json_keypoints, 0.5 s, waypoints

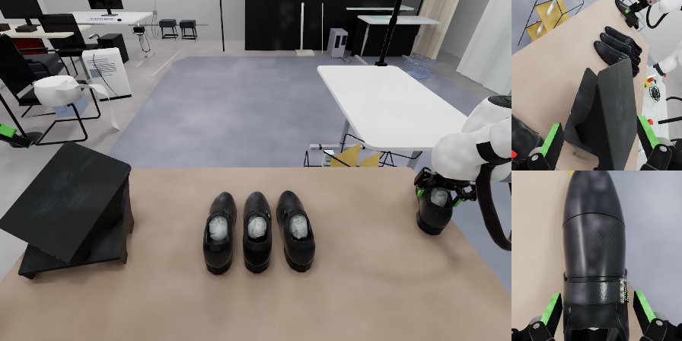R 540 -531 44, 17 -10 -98, -48 -88 1, 87. L 580 598 240, -6 -89 -46, -61 -34 72, 88. Camera -5 26 597, 78 -2 -62, -3 -100 1
{"right": {"points": [519.3, -518.7, 161.8, 565.7, -483.9, 43.9, 514.5, -578.1, 44.7]}, "left": {"points": [586.6, 704.5, 295.3, 547.1, 580.1, 278.9, 612.2, 616.3, 201.2]}}

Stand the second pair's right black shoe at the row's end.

{"right": {"points": [519.2, -519.1, 164.5, 565.0, -485.4, 46.9, 516.0, -576.3, 47.1]}, "left": {"points": [586.6, 704.6, 295.1, 547.0, 580.3, 278.6, 612.1, 616.4, 201.0]}}
